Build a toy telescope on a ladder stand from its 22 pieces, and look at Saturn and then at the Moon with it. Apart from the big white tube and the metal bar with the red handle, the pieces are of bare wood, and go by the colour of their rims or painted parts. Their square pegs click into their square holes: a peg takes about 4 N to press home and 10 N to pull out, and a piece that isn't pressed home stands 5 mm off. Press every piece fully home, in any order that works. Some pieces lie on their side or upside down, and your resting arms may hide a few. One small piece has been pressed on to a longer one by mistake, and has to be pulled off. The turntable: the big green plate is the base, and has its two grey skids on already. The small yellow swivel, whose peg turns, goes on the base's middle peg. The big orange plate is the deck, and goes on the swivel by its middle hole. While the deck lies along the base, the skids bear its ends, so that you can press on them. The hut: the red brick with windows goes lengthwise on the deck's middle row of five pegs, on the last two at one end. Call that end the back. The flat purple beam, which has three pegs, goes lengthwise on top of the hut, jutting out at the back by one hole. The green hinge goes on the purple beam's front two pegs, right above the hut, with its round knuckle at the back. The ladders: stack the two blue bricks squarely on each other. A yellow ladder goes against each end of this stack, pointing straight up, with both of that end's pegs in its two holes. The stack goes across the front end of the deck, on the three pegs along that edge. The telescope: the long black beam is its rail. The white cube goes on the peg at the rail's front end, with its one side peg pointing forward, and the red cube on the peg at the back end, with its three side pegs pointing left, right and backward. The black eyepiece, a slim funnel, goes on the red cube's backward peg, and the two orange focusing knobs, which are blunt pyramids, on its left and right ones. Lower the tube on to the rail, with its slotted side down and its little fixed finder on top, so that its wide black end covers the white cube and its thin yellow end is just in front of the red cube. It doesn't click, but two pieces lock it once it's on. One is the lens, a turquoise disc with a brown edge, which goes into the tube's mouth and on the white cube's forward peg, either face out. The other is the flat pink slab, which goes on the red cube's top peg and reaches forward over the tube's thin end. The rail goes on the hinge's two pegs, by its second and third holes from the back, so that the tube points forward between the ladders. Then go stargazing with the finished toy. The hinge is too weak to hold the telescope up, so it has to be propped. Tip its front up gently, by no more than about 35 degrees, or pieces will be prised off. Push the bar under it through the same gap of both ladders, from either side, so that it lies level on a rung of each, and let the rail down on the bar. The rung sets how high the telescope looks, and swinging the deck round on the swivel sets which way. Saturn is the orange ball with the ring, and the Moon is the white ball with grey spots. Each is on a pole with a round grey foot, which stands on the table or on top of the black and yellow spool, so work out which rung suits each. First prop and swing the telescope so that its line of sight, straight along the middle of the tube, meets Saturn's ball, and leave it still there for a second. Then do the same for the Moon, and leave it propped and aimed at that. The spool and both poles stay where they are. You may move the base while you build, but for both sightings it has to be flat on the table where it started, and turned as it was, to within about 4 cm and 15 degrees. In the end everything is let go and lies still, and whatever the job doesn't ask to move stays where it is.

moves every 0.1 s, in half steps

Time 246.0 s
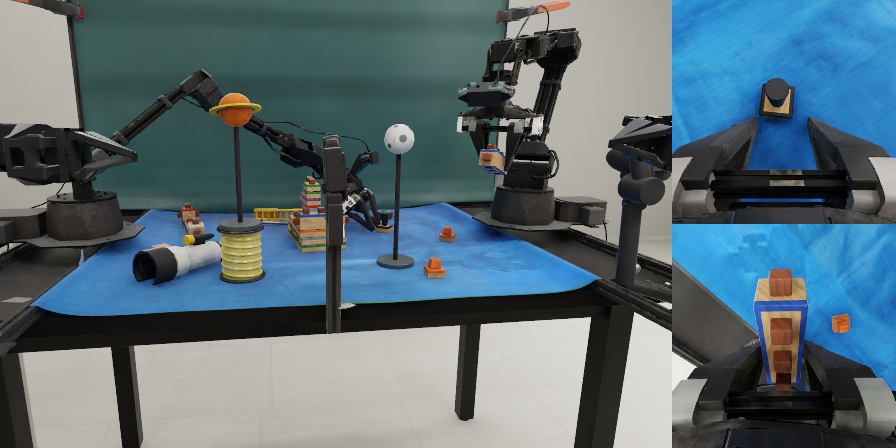C513 R572527478500600501417499556031 L521569528564572472463497407042

R468448566504518498490 L480434527502500494514
R464436576506522496490 L469418544500498496514
R446430577506530492490 L462396570500492498508
R432430570509536490490 L457386586500488502500
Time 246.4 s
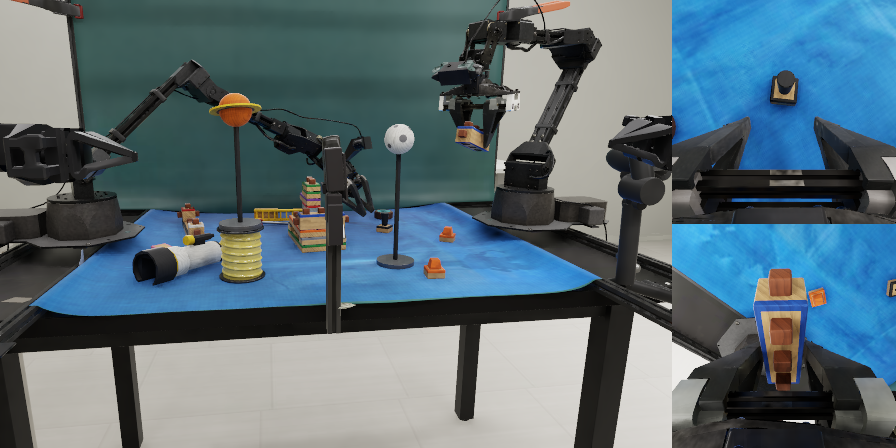C513 R564516490503600504425499567031 L515559534563572472464495407055

R423452550509536490490 L452394567502484506500
R422470532507530490490 L451404547504480508500
R427484520504526492490 L452416527504480508500
R425494516504524494490 L449432509501480510500
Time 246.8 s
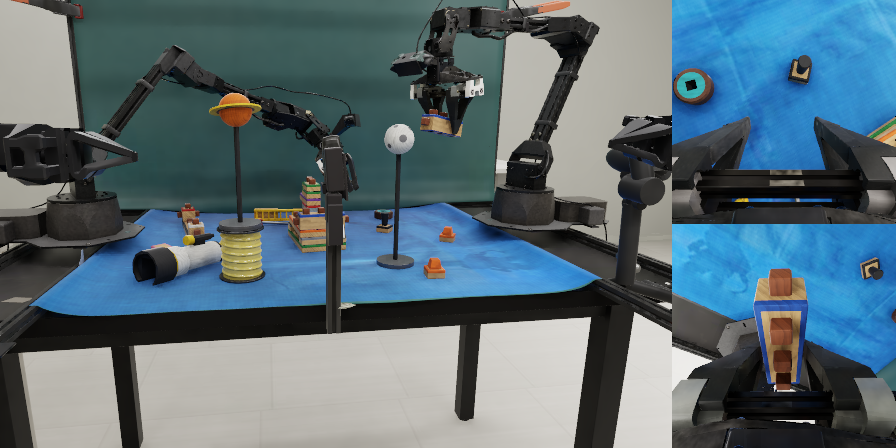C513 R550511495509599507438500579031 L507547541560577478476492403055

R421502514504522494490 L446442505501478512500
R423506512504522494490 L444448507501478510500
R425512512504522494490 L440452507504478508500
R423516514504522494490 L438456503504476508500
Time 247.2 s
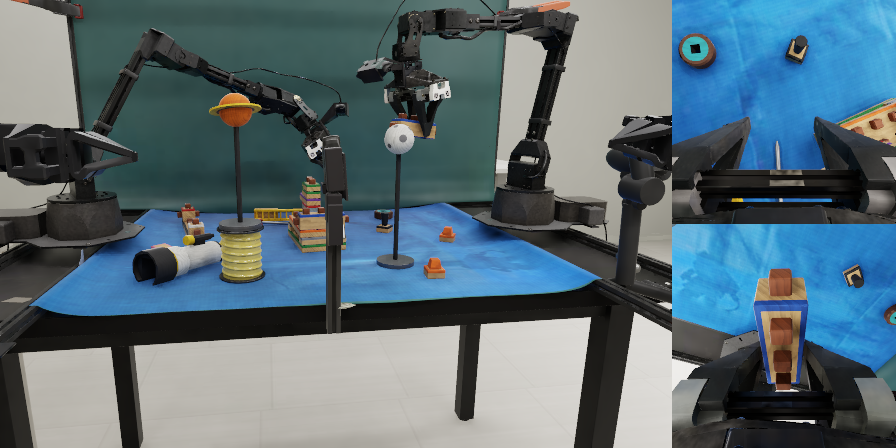C513 R536513496514599508448501585031 L497541540556582485490489401055

R425518514504522496490 L440456499504476508500
R425522516502520496490 L438464497504476508500
R425522512502518496490 L436468494506476506500
R427524512502518498490 L438470493506478506500
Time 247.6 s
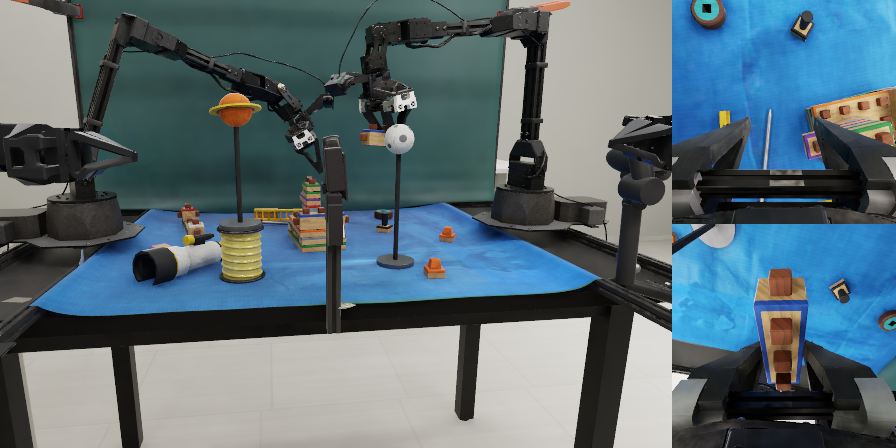C513 R523518497519598508457501590031 L486536538552585494505490401055

R429528508502518498490 L436474490506478506500
R430530506502518498490 L435478486504478506500
R434530504502516498490 L437482484504480504500
R436532498500514498490 L435486484506480504500
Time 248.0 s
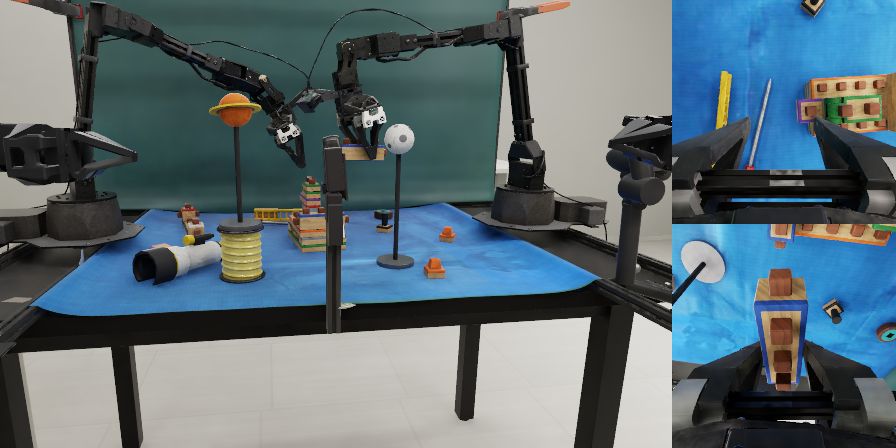C513 R510525497522597508465500594031 L474533536548588502519492402055

R438534491500512500490 L433492482506478504500
R441532487500510500490 L435492482506478502500
R445534483500510500490 L433498478504480502500
R447540479500510500490 L431500476506480502500
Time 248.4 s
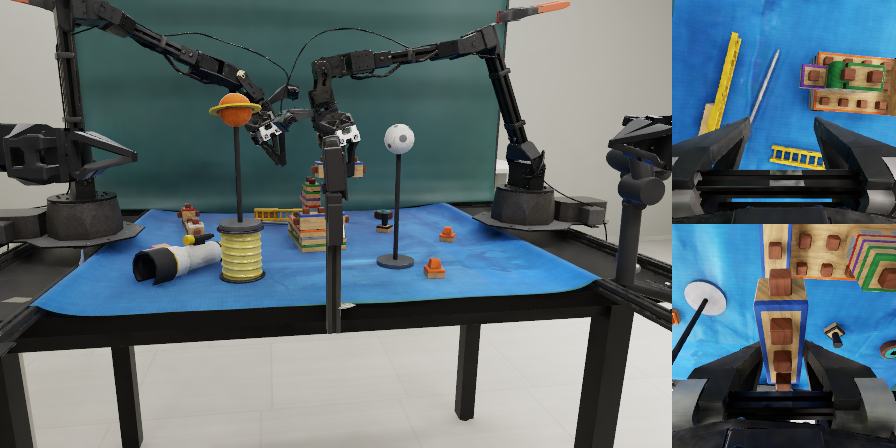C513 R499534494524597507471500596031 L461531532545588511534494406055

R453540477500508500490 L433506476506480502500
R463540480500506502490 L431508474506482500500
R471538482 L435512474506482500500
R479532485500504504490 L441514479504484500500
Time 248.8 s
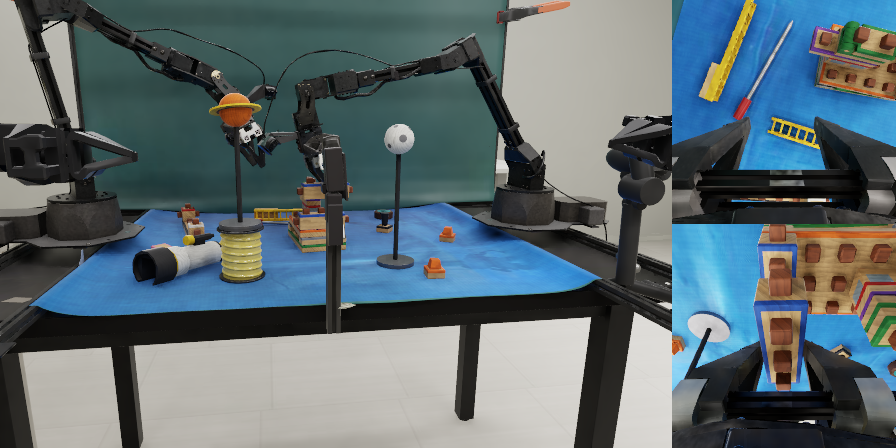C513 R493545491526596507475500597031 L449532528543588519546497411055

R487516489 L459512484504490500500
R492498496 L467514488504492500500
R494486498 L473516488502494500500
R498482500 L474516491502496502500
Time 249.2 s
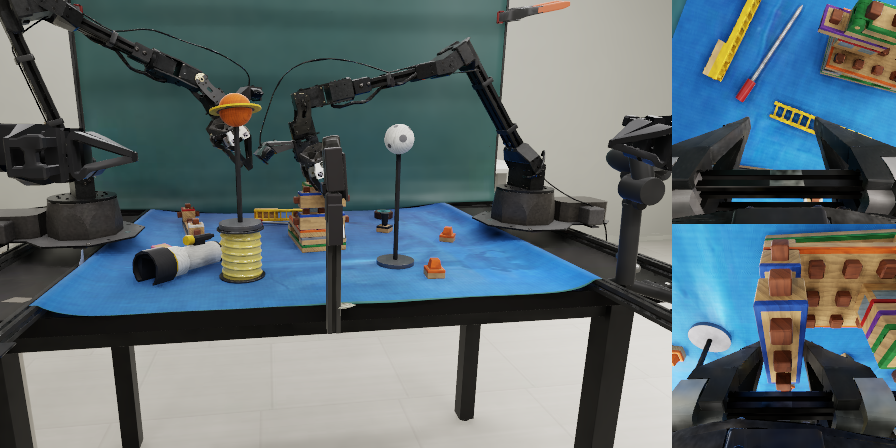C513 R492548490526596507475500597031 L442533525543587523551498414055

R498480500 L480514493502496502500
R500482500 L482514493500496502500
R498482500 L486514493500496502500
R500482500 L488514495
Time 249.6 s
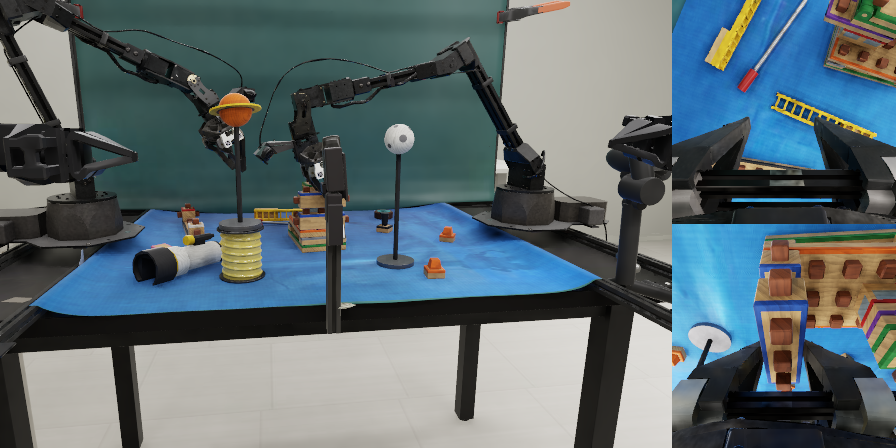C513 R492548490526596507475500597031 L439533524542587525554498416055

R500482502 L486514495502498502500
R500484502 L488514495502496500500
R500488502 L494512498
R500496500 L500510500
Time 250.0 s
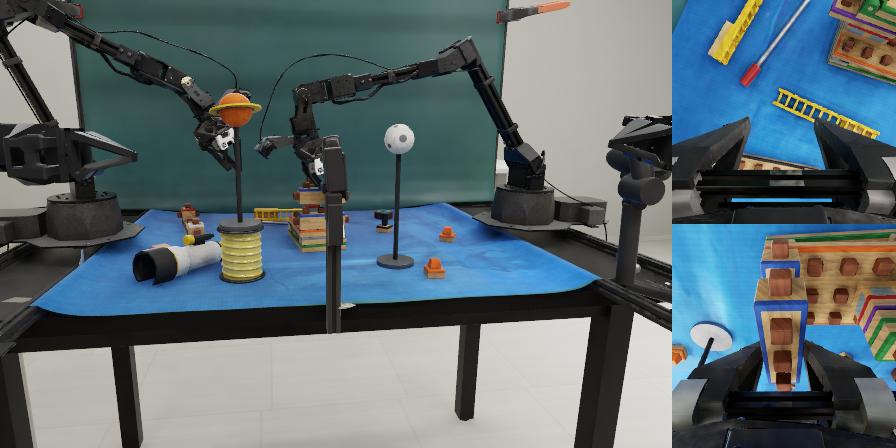C513 R491546490524597506475500597031 L437534523542586527556498417055

L502508500
L504510500
L504510500
L502510500
L502512500
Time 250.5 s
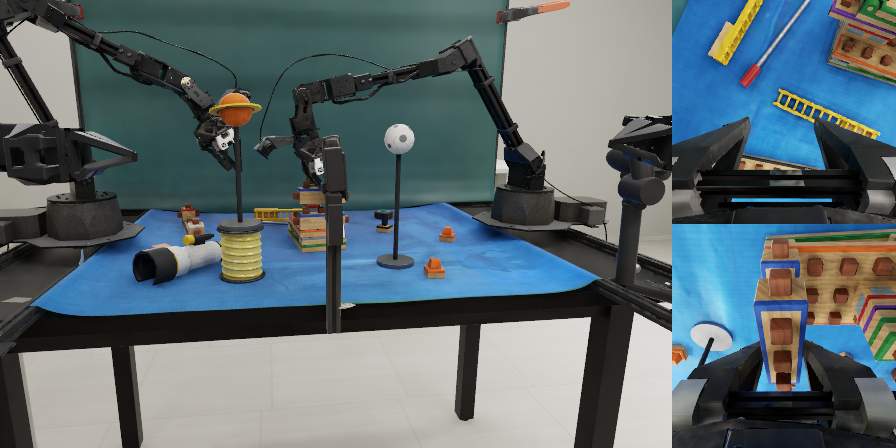C513 R491546490524597506476500597031 L437534523542586527556499417055

L502510500
L500508500
hold
hold
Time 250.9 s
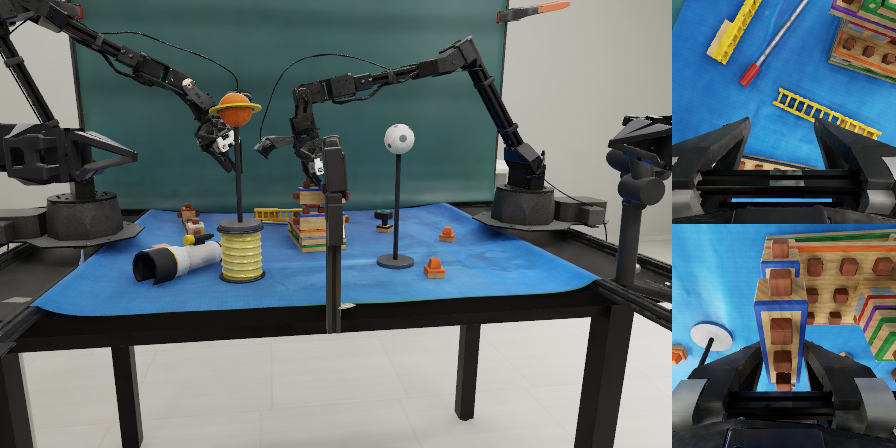C513 R491546490524597506476500597031 L437535523542587527555499417055

hold
R502504500
R502510496502500498490
R500512496
R502514498
R500516496
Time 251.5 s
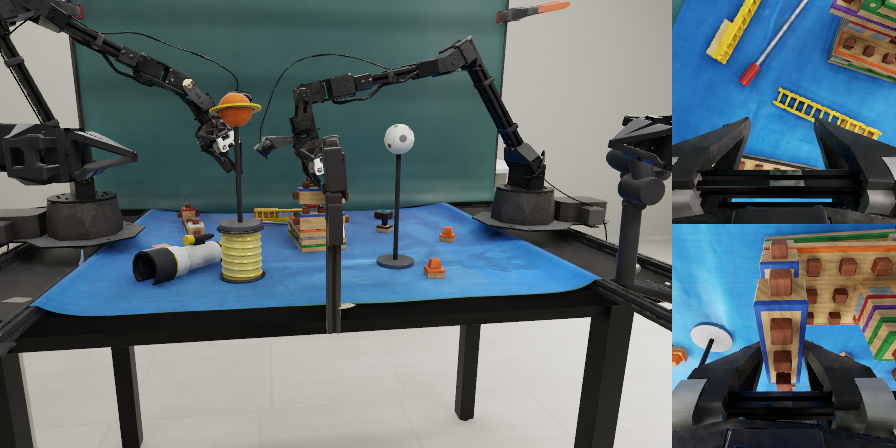C513 R491546490524597507476499597031 L437535523542587527555499417055

R502518498
R502520498
R504522498
R504520498
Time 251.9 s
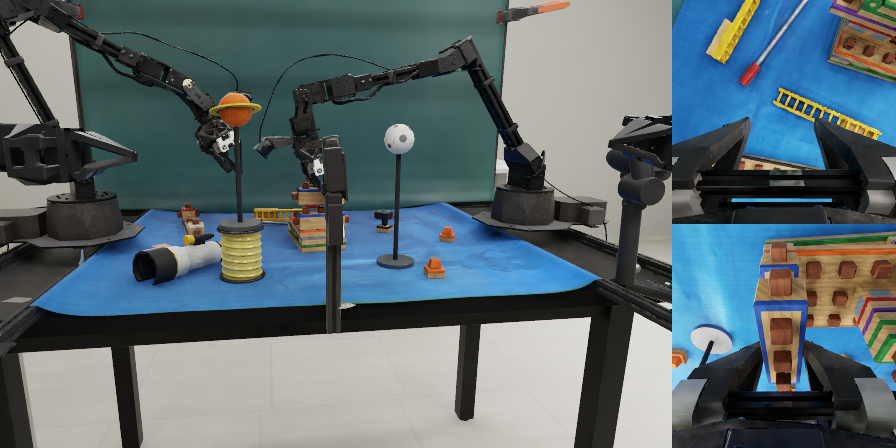C513 R491546490523597507476499597031 L437535523542587527555499417055

R504520496
R504518496
R506518498
R506518498
R506518496
R502512500
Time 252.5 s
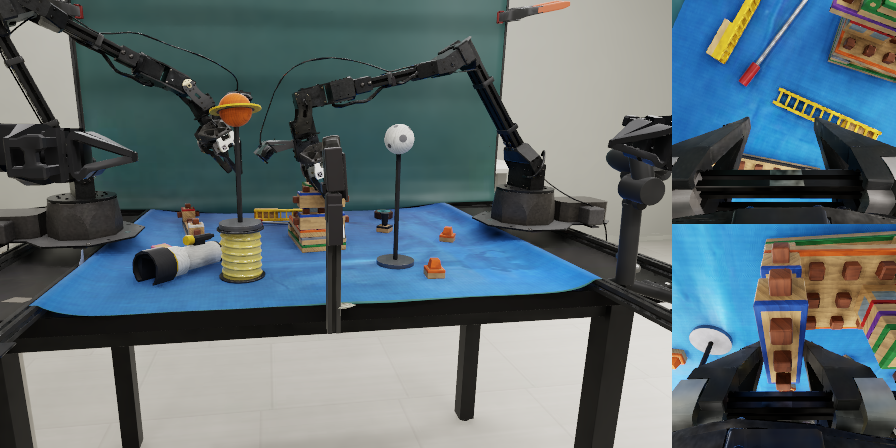C513 R491548489524597507476499597031 L437535523542587527555499417055

R502508500
hold
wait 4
R500504500
R500508500
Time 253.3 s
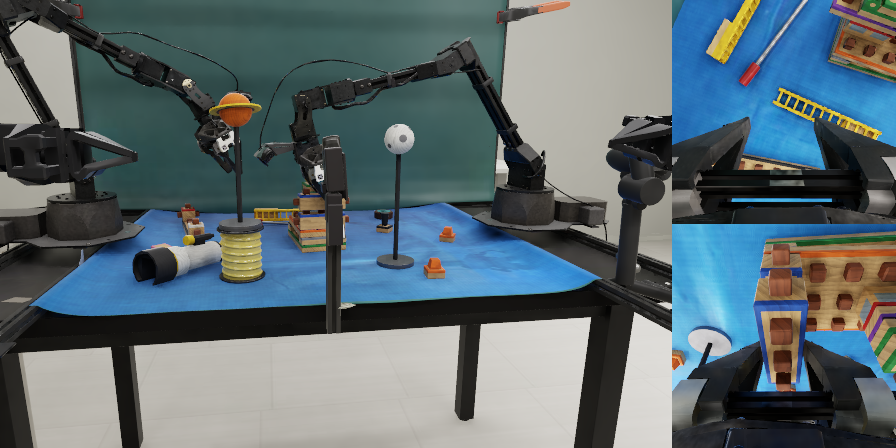C513 R491549489525597507476499597031 L437535523542587527555499417055

R500512500
R500514500
R500516500
R500518500
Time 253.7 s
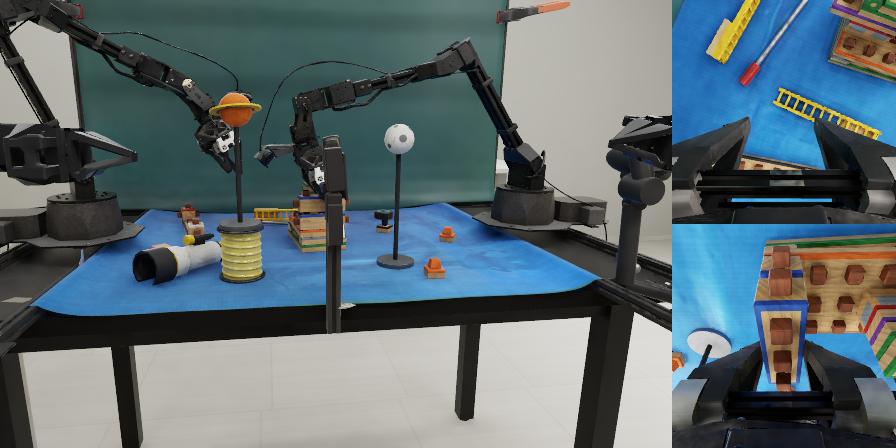C513 R491550489525597507476499597031 L437535523542587527555499417055

R500522500
R502526500
R500524502
R500522500
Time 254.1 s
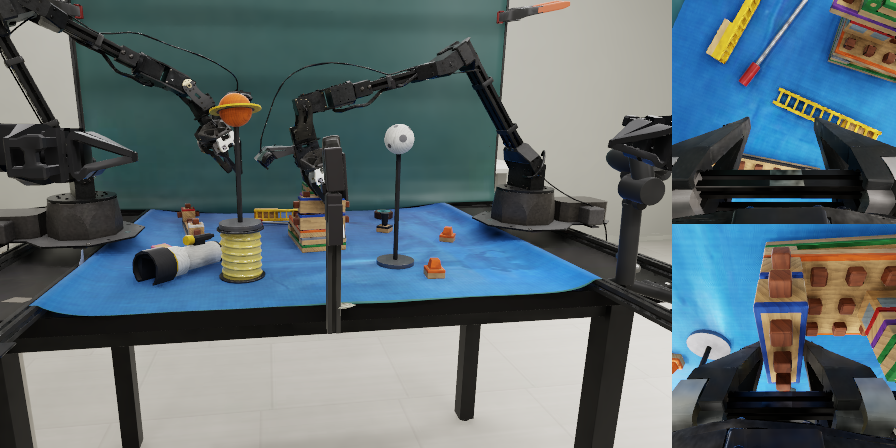C513 R491551489524597507476499597031 L437535523542587527555499417055

R500520500
R500520500
R500520500
R500520500
R500508502
R500496502
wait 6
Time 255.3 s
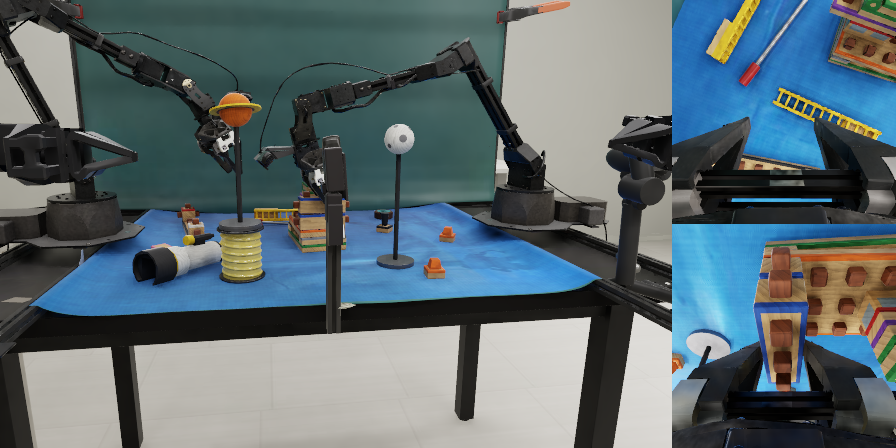C513 R491551489525597507476499597031 L437535523542587527555499417055

R500504500
R498508500
R500512500
R500518500
R500520500
R500524498
R500522500500500496490
R502520500503500490490
R502520500502500492490
R502520500
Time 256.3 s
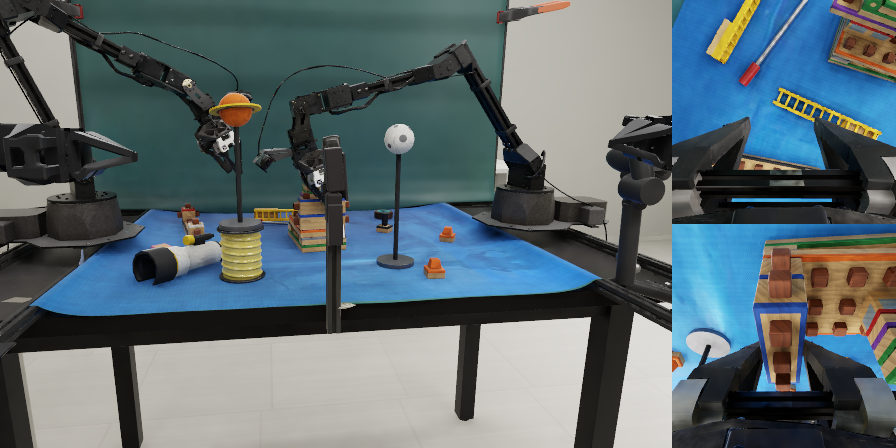C513 R491551489527596508476499597031 L437535523542587527555499417055

R500522500498500506490
R500522500495500516490
R500522500495500514490
R498522500498500508490
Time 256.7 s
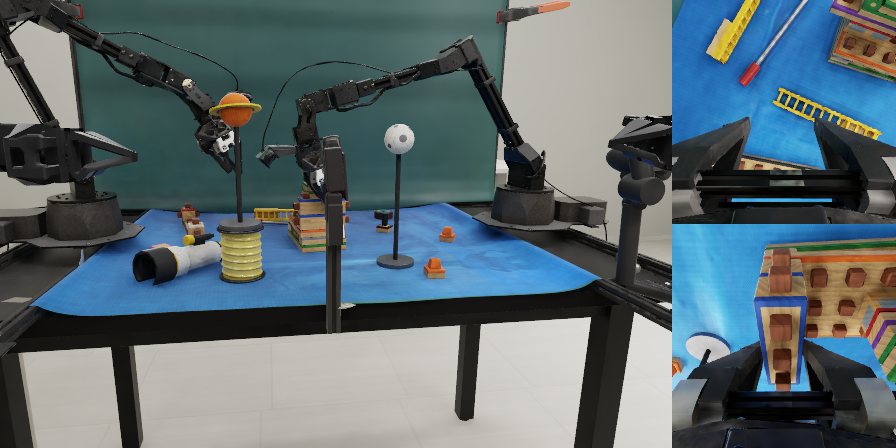C513 R491551489521598507476499597031 L437535523542587527555499417055

R500520500500500498490
R500520500503500490490
R500508500502500492490
R500496500
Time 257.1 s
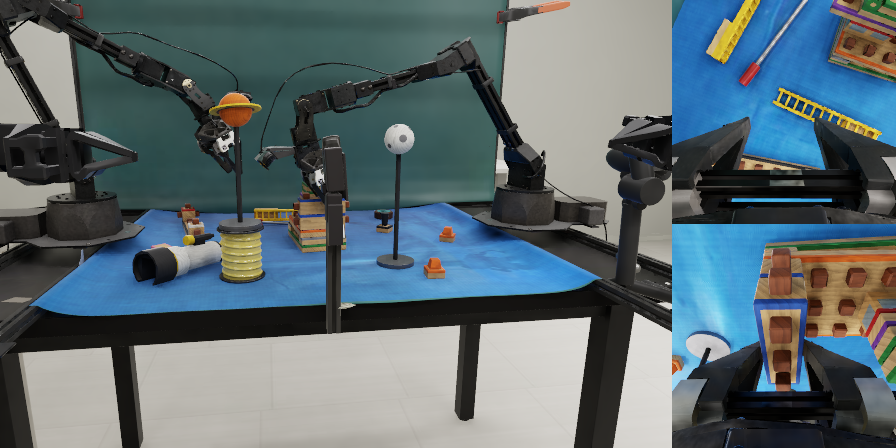C513 R491551489524597507476499597031 L437535523542587527555499417055

hold
hold
hold
hold
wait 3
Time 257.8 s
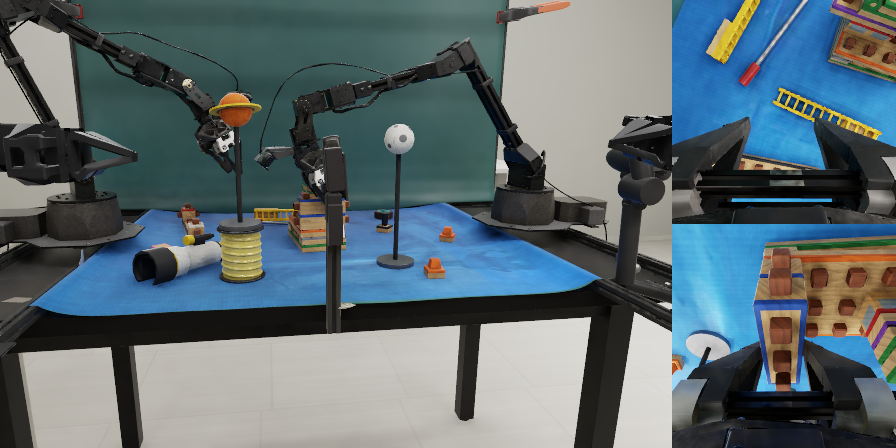C513 R491551489524597507476499597031 L437535523542587527555499417055

R500500500500500500514
R500498498500500500513
R500498498500500500509
hold
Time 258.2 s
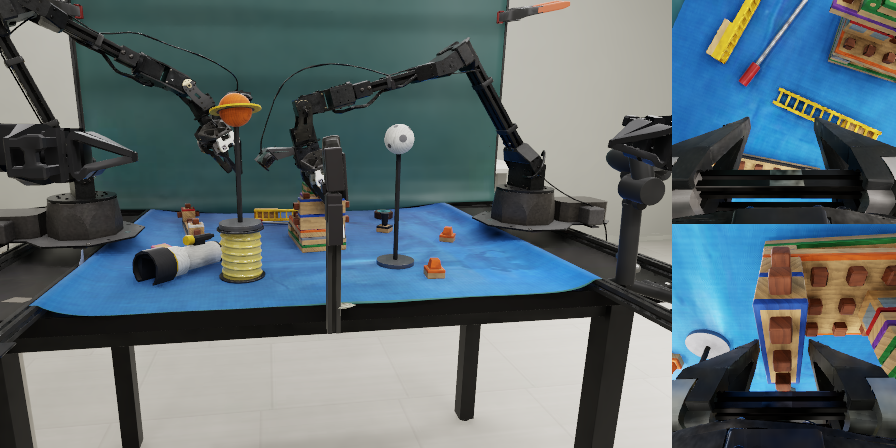C513 R492551489525597508475499597042 L437535523542587527555499417055

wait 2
R494478500 L513496513498506508500
R488462497 L529492526499510512500
R490444499 L546490543499514516500
R496434502500500502500 L553490553499516520500
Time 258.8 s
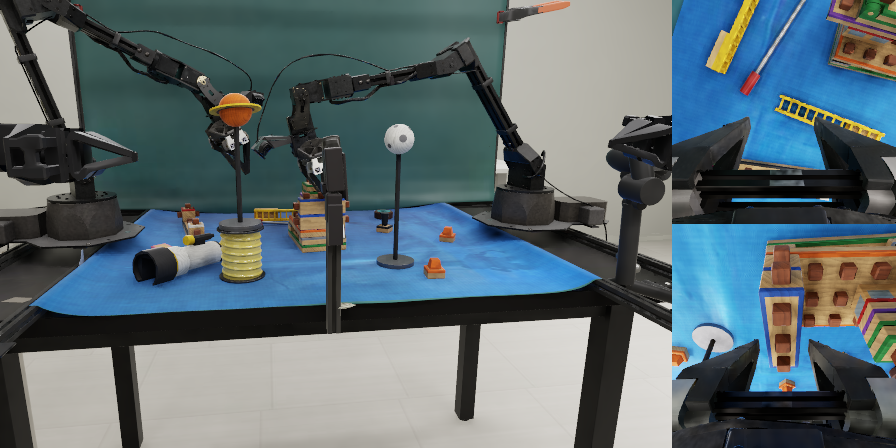C513 R490545489525597508476499597042 L442535527537590523549502413055

R511434511498502506514 L555496557497516522500
R523430517497504512514 L555498559497516522500
R541428524497506516507 L553504559497518520500
R552434531497506516500 L551506559497518520500
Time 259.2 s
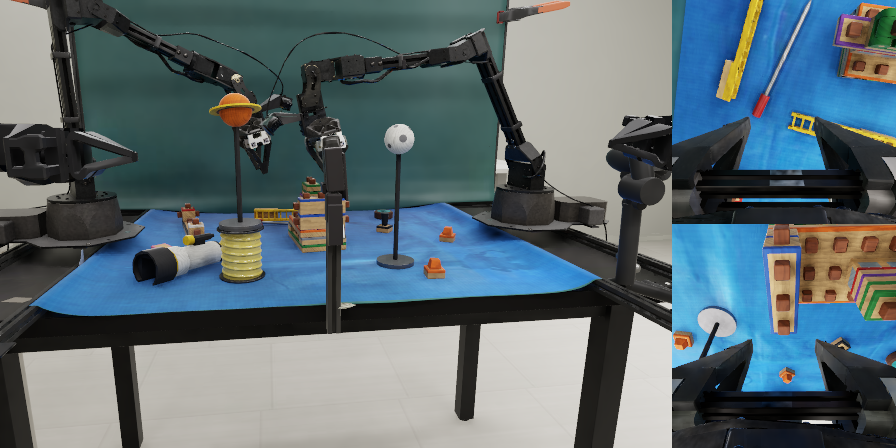C513 R495534490519598506476498597055 L452536536526595516537506407055

R539456526497506510500 L534502542497510512500
R546472529497508510500 L530506540497510512500
R560482533497508514500 L535510546497514514500
R568488536497508516500 L541518554495516516500
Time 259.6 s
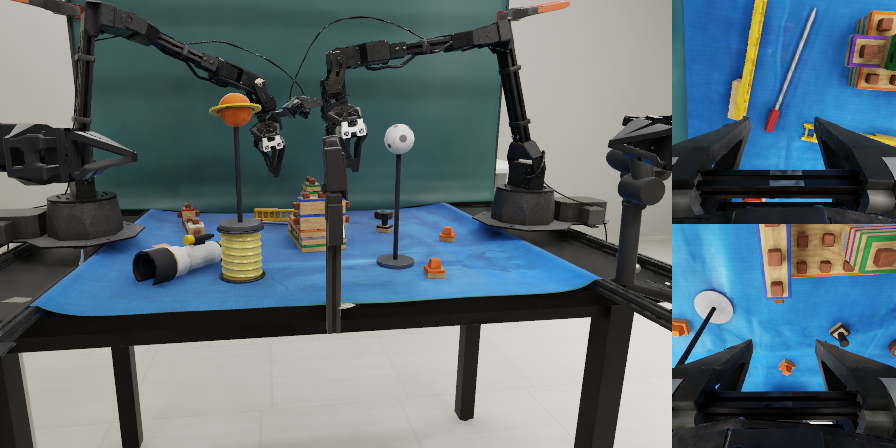C513 R504529494512599505478498598055 L458539543518598512528506404055

R568498534497508514500 L541522556493518516500
R570512532497508512500 L537526554493518516500
R570520532497508512500 L535528552493518516500
R565524528497508512500 L529528546493516514500
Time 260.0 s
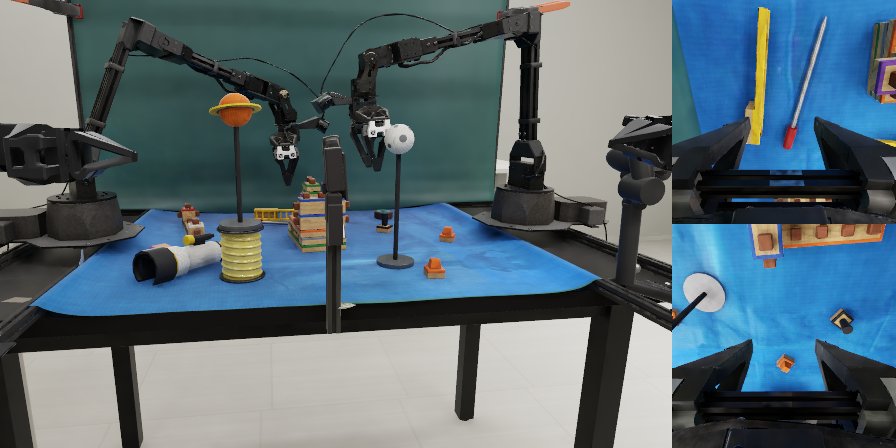C513 R515530498504600503481498598055 L465546551508600505515503401055

R557526523498508508500 L522524539495512510500
R547524521498508506500 L516518533496510508500
R533520518500506504500 L511506525498506504500
R517514513 L507504520498504502500
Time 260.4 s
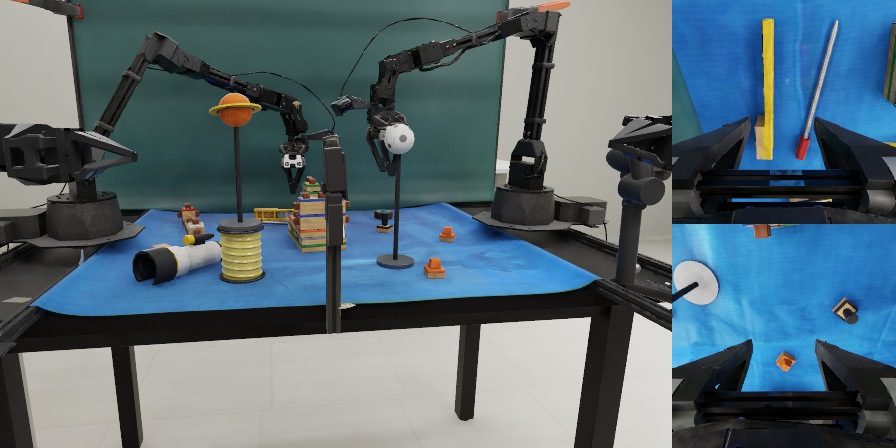C513 R522533500499600502483498599055 L468552555503600500509500400055

R510510509 L507502518500504502500
R506508508 L505502518
R506508508 L505498516500504500500
R506508508 L503498516
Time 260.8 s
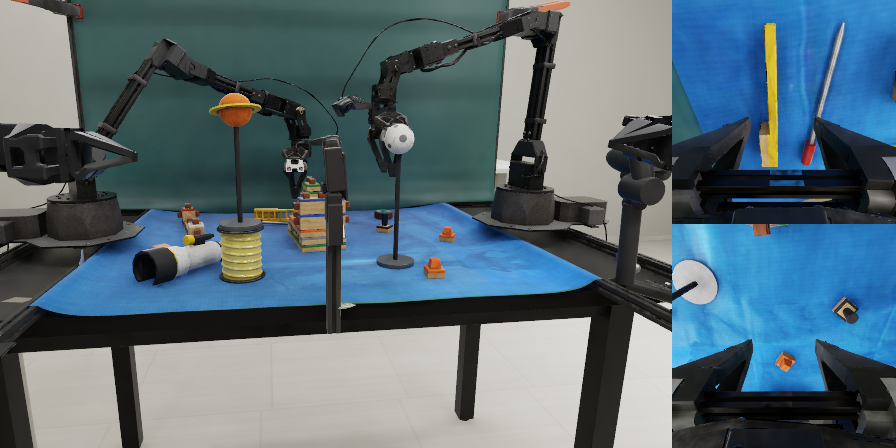C513 R522533500499600502483498599055 L469555556500600499506499400055

R506508506 L503498516500504500500
R504506506 L503498516
R502504504 L501494514500502500500
L501488510
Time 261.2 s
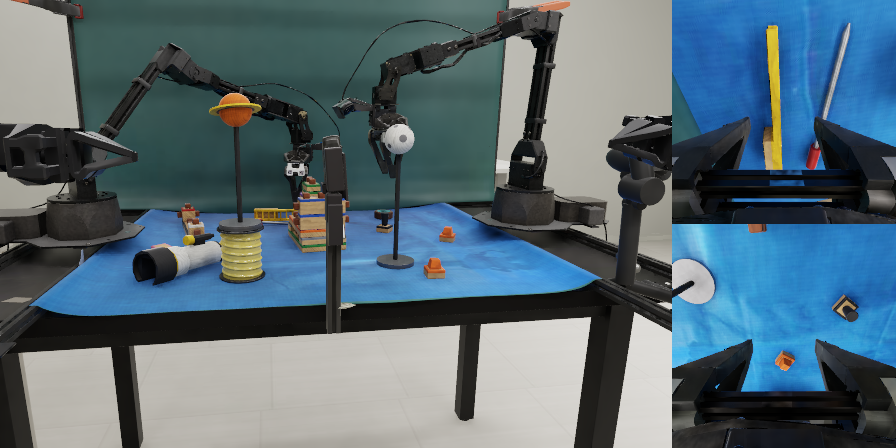C513 R523534501500600502484498599055 L469558557499600498504498400055

L501484510
L501482510
L499482510
L500486506
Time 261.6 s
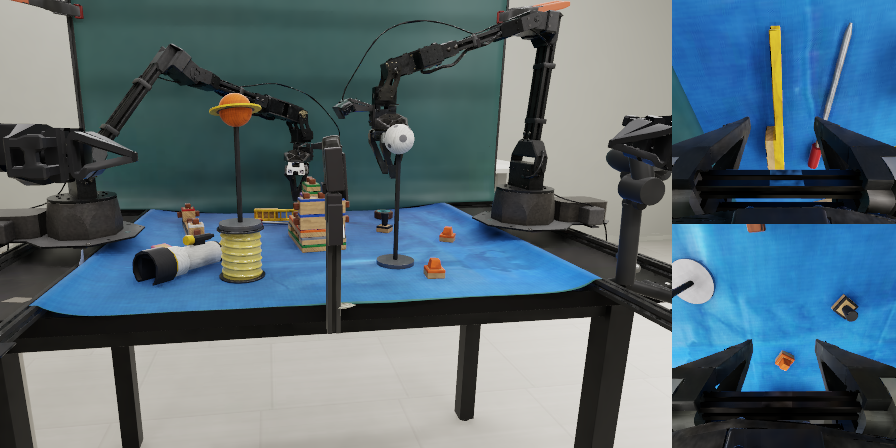C513 R523534501500600502485498599055 L469557558499600498504498400055

L500488506
L502490502
L504488502
L502490500
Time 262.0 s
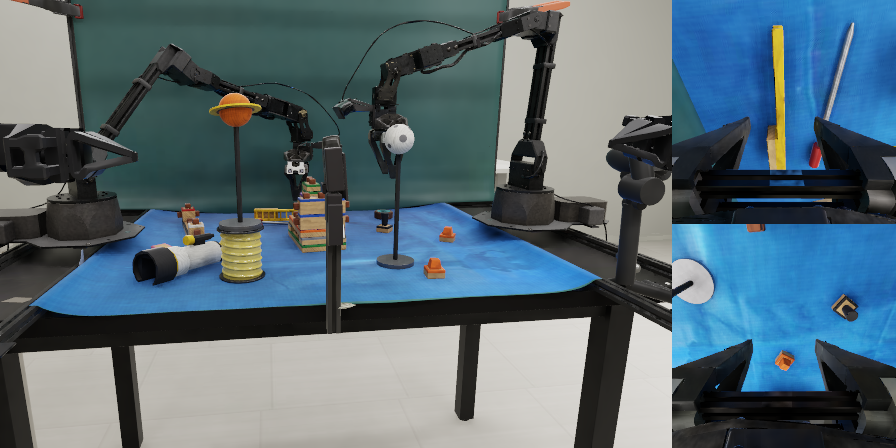C513 R523534501500600502485498599055 L469557558499600498504498400055

L502492500
L502492500
L500494500
L502494500
hold
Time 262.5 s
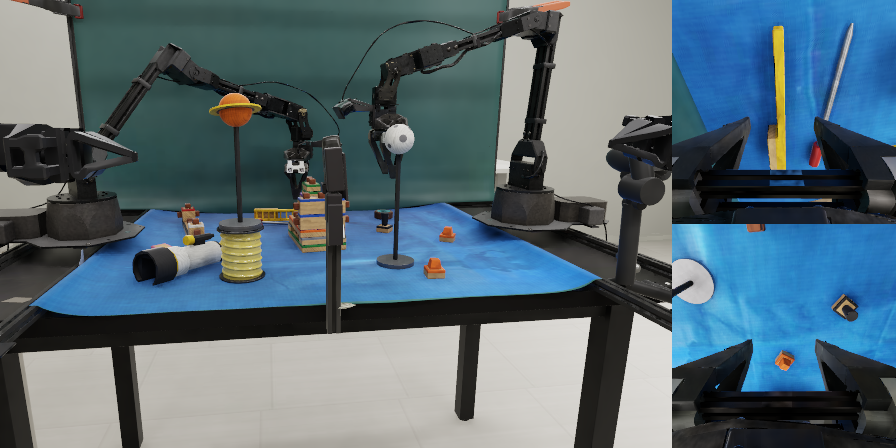C513 R523534501500600502485498599055 L469556558500600498504498400055

hold
hold
L500510500502498500463
L502518500502498500463
